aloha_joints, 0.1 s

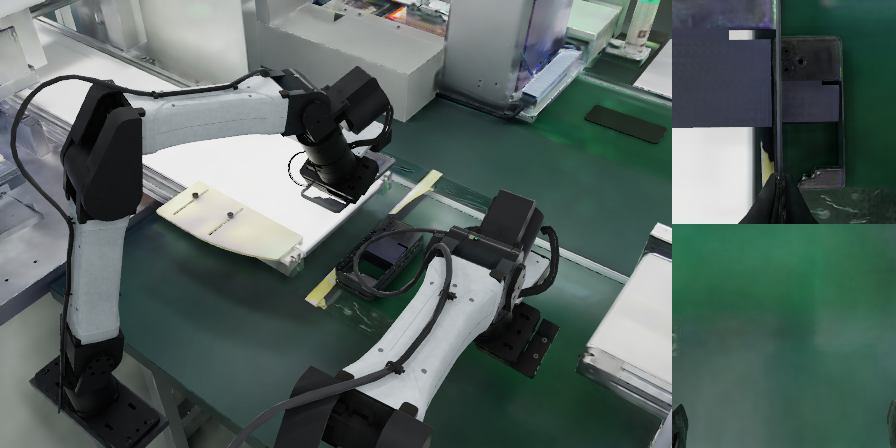R joints 6 74 64 -54 2 5, 305 -205 173, 45 1 -89, 1 -100 0, 97. L joints -21 106 95 -54 -9 -19, 429 94 164, 45 0 -89, 0 -100 1, 2. Camera -214 -358 822, 59 44 -67, 60 -80 0
[-0.363, 1.856, 1.665, -0.939, -0.154, -0.336, 0.02, 0.108, 1.286, 1.117, -0.937, 0.042, 0.088, 0.99]

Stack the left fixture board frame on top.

[-0.463, 1.929, 1.755, -0.976, -0.219, -0.427, 0.00, 0.108, 1.286, 1.117, -0.937, 0.042, 0.088, 1.00]
